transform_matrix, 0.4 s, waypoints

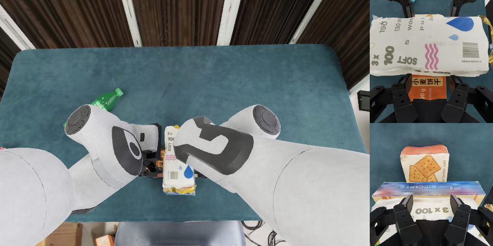R 351 -43 109, 2 39 -92, -100 1 -2, 60. L 350 70 113, 3 -40 -92, -100 -2 -2, 60. Camera 128 -20 857, 42 2 -91, 1 -100 -2
right matrix: -0.002 -1.000 0.022 0.351 -0.919 0.010 0.395 -0.043 -0.395 -0.020 -0.918 0.109; gripper: 0.060
left matrix: 0.007 -1.000 0.029 0.350 -0.917 -0.018 -0.399 0.070 0.399 -0.024 -0.917 0.113; gripper: 0.060

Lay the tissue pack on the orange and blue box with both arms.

right matrix: 0.008 -1.000 -0.007 0.351 -0.907 -0.010 0.422 -0.048 -0.422 0.003 -0.907 0.114
left matrix: 0.015 -1.000 0.009 0.355 -0.911 -0.017 -0.412 0.075 0.412 -0.002 -0.911 0.118
